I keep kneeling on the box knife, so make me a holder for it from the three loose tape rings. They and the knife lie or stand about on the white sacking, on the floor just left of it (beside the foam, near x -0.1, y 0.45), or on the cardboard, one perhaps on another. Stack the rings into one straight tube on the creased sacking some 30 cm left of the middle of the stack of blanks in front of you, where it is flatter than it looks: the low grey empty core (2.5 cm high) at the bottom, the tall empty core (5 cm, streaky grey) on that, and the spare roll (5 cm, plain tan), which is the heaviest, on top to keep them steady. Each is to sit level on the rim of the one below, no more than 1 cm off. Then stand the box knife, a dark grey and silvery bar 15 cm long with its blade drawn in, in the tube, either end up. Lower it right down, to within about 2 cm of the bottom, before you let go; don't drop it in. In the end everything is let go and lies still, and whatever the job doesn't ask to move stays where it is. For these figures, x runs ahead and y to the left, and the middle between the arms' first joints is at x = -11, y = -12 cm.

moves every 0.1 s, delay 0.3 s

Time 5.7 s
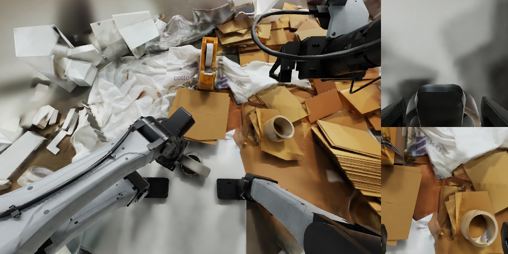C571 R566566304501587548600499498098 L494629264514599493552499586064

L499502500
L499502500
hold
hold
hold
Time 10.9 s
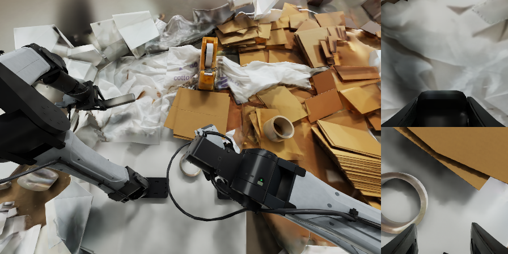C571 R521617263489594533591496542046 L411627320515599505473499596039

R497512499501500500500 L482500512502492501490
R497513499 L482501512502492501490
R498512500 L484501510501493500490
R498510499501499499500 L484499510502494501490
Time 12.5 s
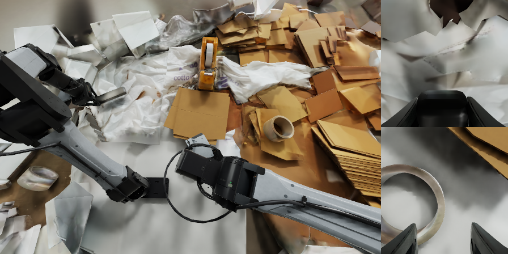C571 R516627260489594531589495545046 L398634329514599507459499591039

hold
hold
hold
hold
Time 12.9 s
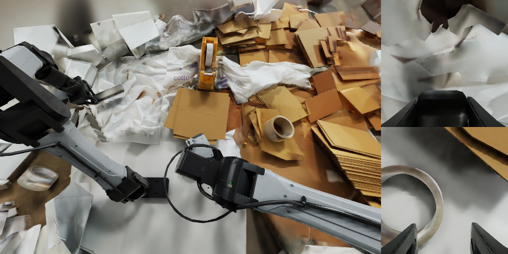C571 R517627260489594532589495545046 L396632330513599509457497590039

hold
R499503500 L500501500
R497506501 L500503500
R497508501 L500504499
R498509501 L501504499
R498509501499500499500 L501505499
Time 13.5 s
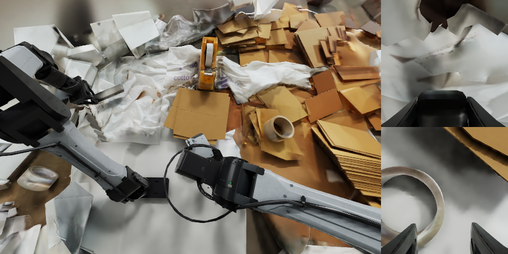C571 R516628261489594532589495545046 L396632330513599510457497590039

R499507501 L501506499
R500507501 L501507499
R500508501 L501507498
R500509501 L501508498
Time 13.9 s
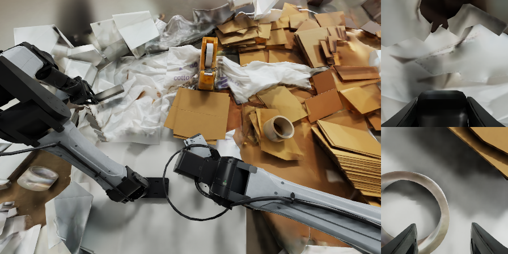C571 R515630261488594532589496545046 L396632330513599509457497590039

R500510502498499500500 L502508497
R501510502 L503510496
R501509501 L503510496
R501509500 L504511495
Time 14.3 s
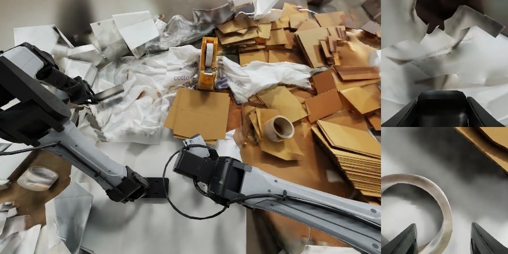C571 R514632262488594533589496545046 L396633331512599510457496590039

R500509501 L504512494498500498490
R501510501 L504512494
R501510501 L505513494498500498490
R501510501 L505513494
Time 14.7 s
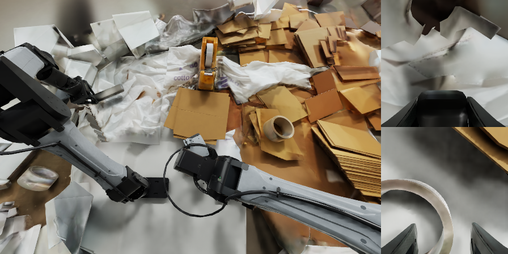C571 R513635263487594533589497544046 L395633331512599511457495590039

R501509500 L505513494497500498490
R501506499 L505514493497500498490
R501503499 L505516494
R500502499 L505514494
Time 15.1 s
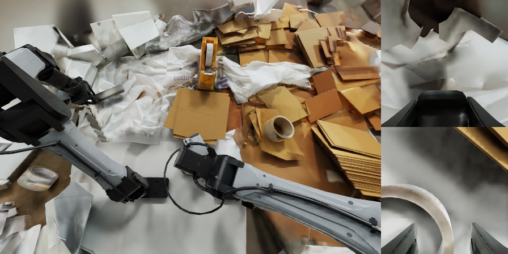C571 R513638264487594533590497544046 L395634331512599511457495590039

R500502499 L505515493
L505516493
L505515494
L505515493
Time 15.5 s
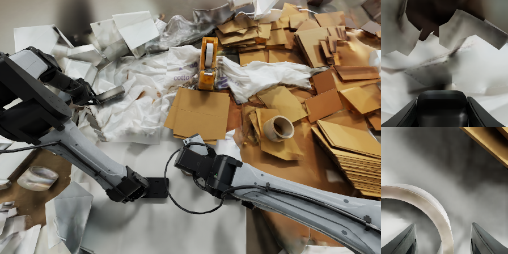C571 R513639264488594532589496545046 L395636331512599511457496590039

L505516493
L506515493
L506513493
L506510493
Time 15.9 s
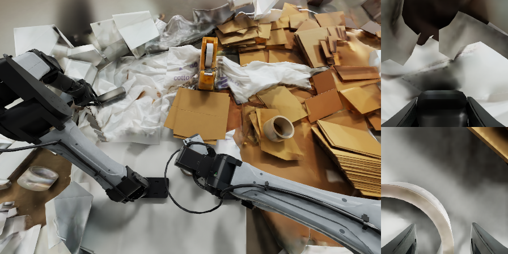C571 R514639263488594531589497546046 L395638331512599511457496590039

L506510493
L506510493
L505510493
R500500500 L500500500500500500490
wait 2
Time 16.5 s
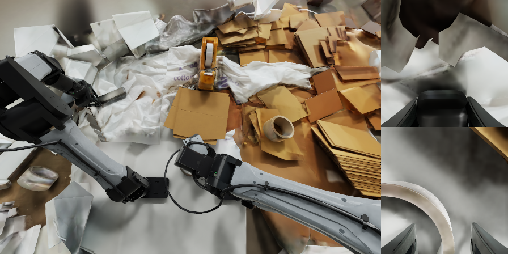C571 R513639263488594531589497546046 L395639331512599511457496590039

hold
R500500500500500500460 L500500500500500500525
R500500500500500500460 L500500500500500500525
R500500500500500500479 L500500500500500500521
R500500500500500500490
R500500500500500500490
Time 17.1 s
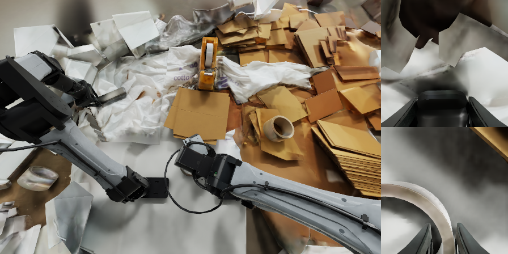C571 R513639263488594531589497546017 L395640331512599511457496590052

R500500500500500500490
R500491500 L499487499
R500482500 L499474498
R488466509 L494462493496499503500
R471452520502500504490 L487452492494499506500
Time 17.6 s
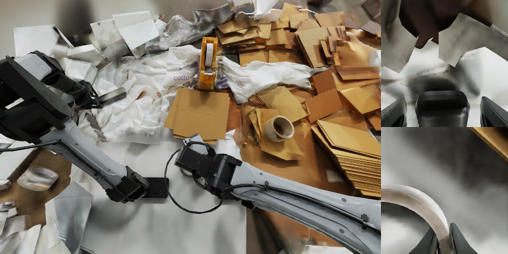C571 R514639263488594530589496546011 L395640331513599511457496590063

R461456527502499505490 L482457483491499510500
R463469527501499503490 L478467475488499512500
R472482521 L480476472488499512500
R472485521 L477476471487499513500
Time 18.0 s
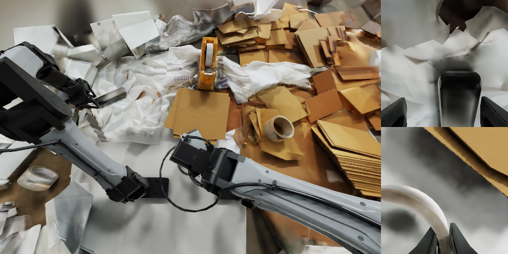C571 R511630266489595530589496545011 L397632327516599502456505590063

R468486523 L477477467486499513500
R470487522 L478477470488499513500
R469488523 L477479468487499513500
R467489525 L479478464485499513500
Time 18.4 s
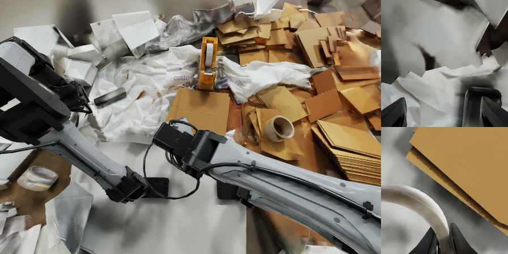C571 R501625274489595530590496544011 L394629318512598486455518588063

R470490523 L481479466486499512500
R470492523 L481481464485499513500
R467492525 L482482459483499512500
R470493523 L485482461484500511500
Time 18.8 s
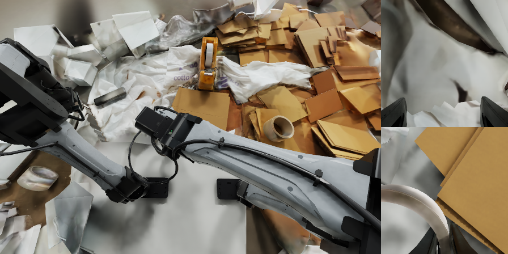C571 R491623282489595530590496544011 L390628308506596471453528584063

R470495524 L483482460483500512500
R468495525 L483482459482500512500
R470496523 L485481462484500511500
R470498523 L484482461483500512500
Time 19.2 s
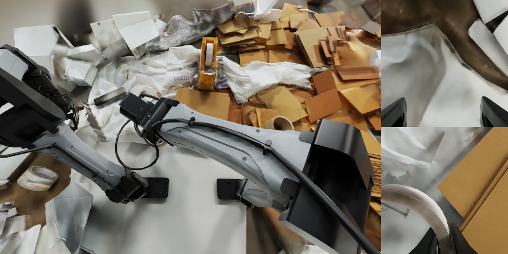C571 R482622289488595530589497545011 L386628297500590456449538577063

R468499525 L484482458482500512500
R470499524 L484482462484501511500
R470502523501499501490 L483483461483501511500
R469503524 L484483460482501511500
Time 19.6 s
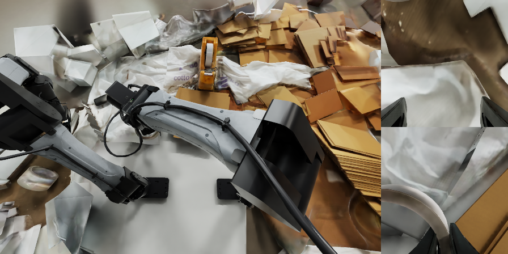C571 R472622297488595530589497545011 L383629286496581441446548569063

R471503523 L486484464483501510500
R473507523 L485486463482501511500
R474508522 L485488464482501510500
R474509521 L486490464482501509500
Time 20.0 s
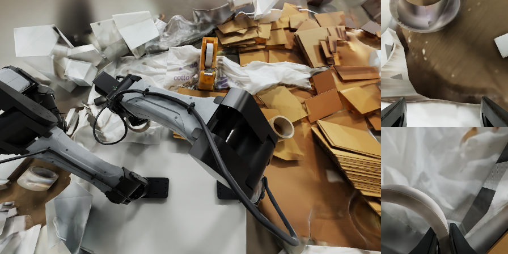C571 R462624305488594531589497545011 L379628274493570429442555560063

R482506514 L489492474486502507500
R487507511 L491495478487503506500
R490508509 L492496481488503505500
R490510508 L492497482488502504500
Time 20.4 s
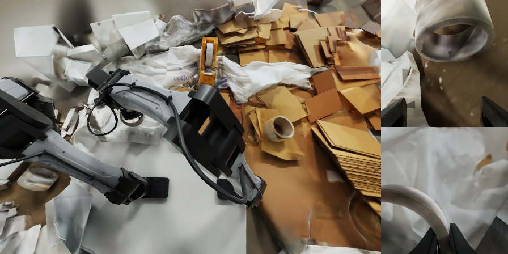C571 R454628312488594531589497545011 L376627264490558419436559550063

R491510508 L492497483490502504500
R490507507 L493496486491502504500
R491505507 L494495487492503504500
R491505507 L494496488492503503500
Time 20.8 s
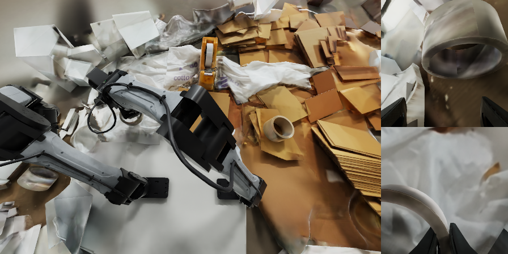C571 R452631314489595531589496545011 L375628258488550414434561545063

R491506507 L494497488492502502500
R491506507 L494497489493502502500
R493503506 L495496492494502502500
R494500505 L496495495495503502500
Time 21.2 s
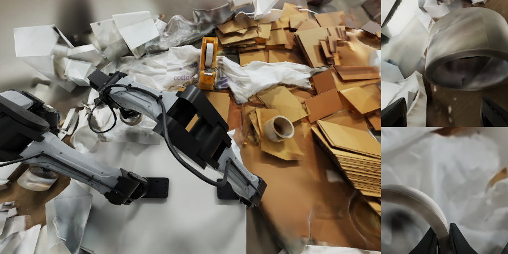C571 R450634315489594531589496545011 L374628255487545412433562541063

R495498504 L497495496496503501500
R494498504 L497495497496503501500
R495499504 L497495497496503501500
R495498504 L497496497496503501500
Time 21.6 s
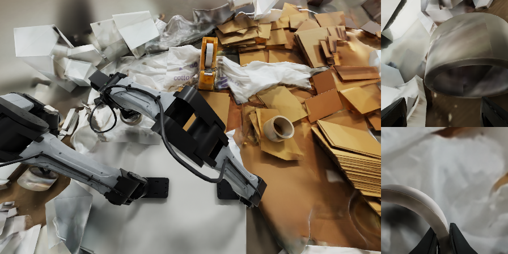C571 R450635315489595531589496545011 L373629253487543411432562539063

R497499503 L498496498497502500500
R498500501 L499497499
hold
hold
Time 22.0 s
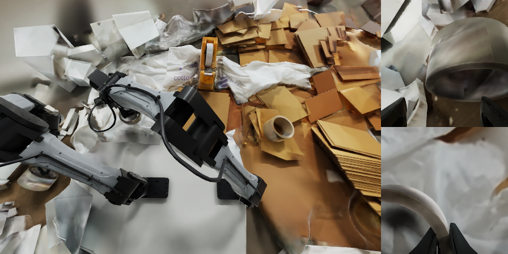C571 R449635316488594531589497545011 L373628252486541410432562539063

hold
hold
hold
R500501500 L501500497500500500483
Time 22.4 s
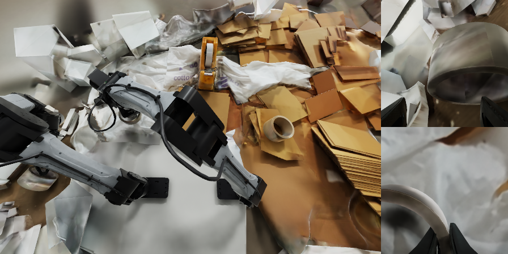C571 R448635316487594531589497545011 L372628252485540409432563539063

R500502500 L501499494500500500483
R500503500 L501499492500500500492
R500504500 L499497491
R500505500 L499494492
R501505499 L498492495502501502500
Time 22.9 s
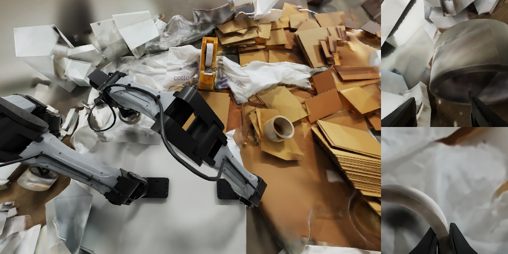C571 R448635316487594531589497545011 L373628251485538409433564538047

R501505499499500499490 L497491495503502502500
R502506499 L495491495503502503500
R502506499 L495490493503502503500
R501505499499500498490 L495490493502501503500
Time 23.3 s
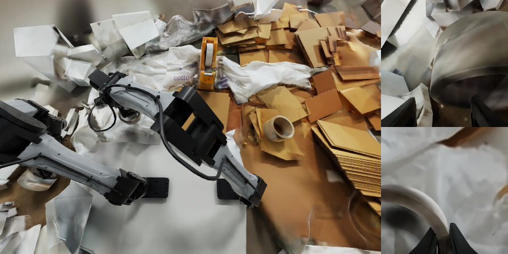C571 R448635317487594531589497545011 L374630248486537408434565537047

R501505499 L495490493502501502500
R502504499 L495490496502501502500
R502504498 L495490495503502503500
R502503499 L495491495503502503500
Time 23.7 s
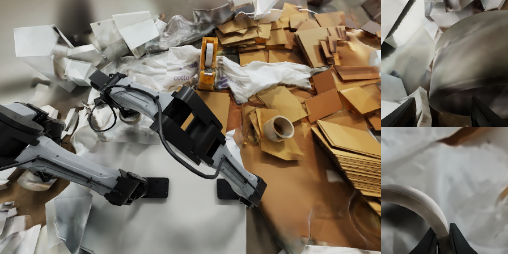C571 R448637317487594531589497546011 L374631245486538408434565537047

R502504499 L495490493502501502500
R502506499 L495491493502501502500
R502506499499500498490 L495492493502501503500
R502506499 L495490496502501503500
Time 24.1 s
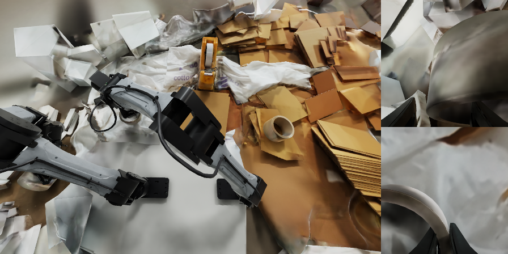C571 R448637317488594530589497546011 L373632243485538409434565537047

R502507499 L495488499502501503500
R502507498 L495488501503502503500
R502508498 L495488501503501503500
R502511498499500498490 L496488501503501503500
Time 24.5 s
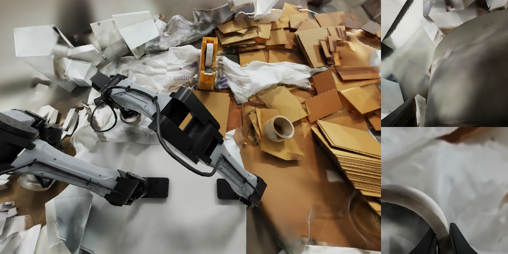C571 R448639317489595530589496546011 L373633241486538408434565537047

R504514497499500497490 L496488501502501503500
R504515497 L496490501502501503500
R503513498 L498495501
R503512498
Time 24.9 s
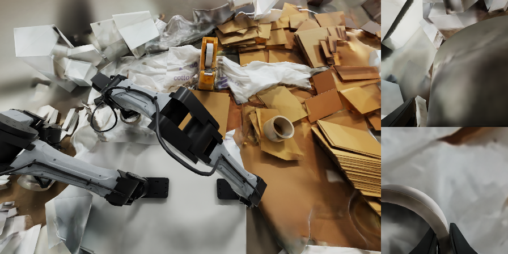C571 R447640317489595530589496546011 L373632241485538409434564538047

R504512497
R506512496
R506513496499500497490
R507513495499500497490
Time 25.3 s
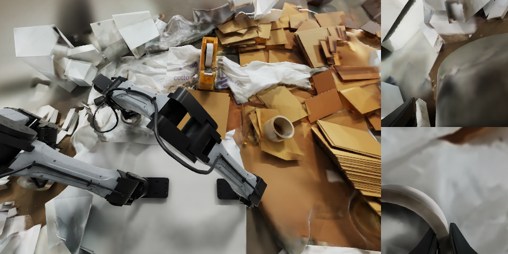C571 R447642317488595530589497546011 L372630241484539409433563539047

R507512495499500497490
R500500500500500500490
hold
hold
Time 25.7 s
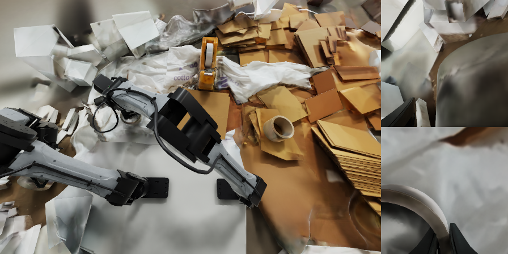C571 R447642318488594531589497546011 L372630241484539409433563539047

R500498499
R501497499
R501497499
R501497499
R501497499500500500536 L500500500500500500460
R501497499500500500536 L500500500500500500460
R501497499500500500523 L500500500500500500477
R501497499 L500501500500500500488
R501497499 L500501500500500500488
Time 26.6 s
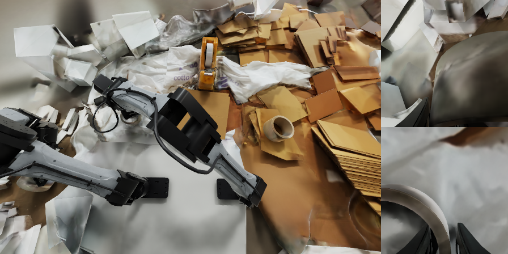C571 R447642318488594531589497546034 L372630241484539409433563539018

R501497499 L500501500500500500488
R503484495 L500493500
R505471491 L500486500
R517458488501503502500 L503475504504502497490
R526445488504506504500 L505468507508503495490
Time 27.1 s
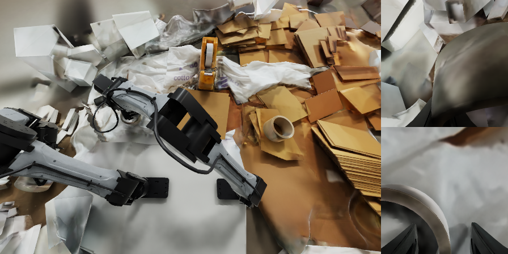C571 R447642317488595530589497546046 L372630241484539410433563539013

R533447489505508505500 L511470513510504492490
R535458491505509505500 L518479517511505489490
R534472494504509504500 L520489519510505488490
R538480496503510502500 L524494522510506487490
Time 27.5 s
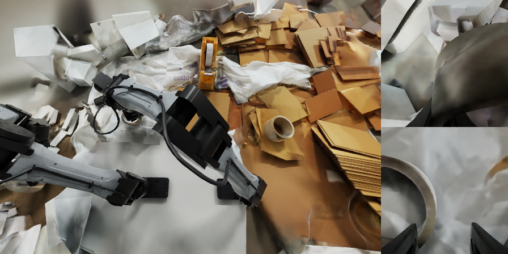C571 R454634312491595529589495544046 L372621242482543412433561543013

R540481496504510502500 L525496522510505486490
R537480497504509503500 L525497521510505487490
R537479497505509503500 L525498521511505488490
R538480497505509503500 L526498522511505488490
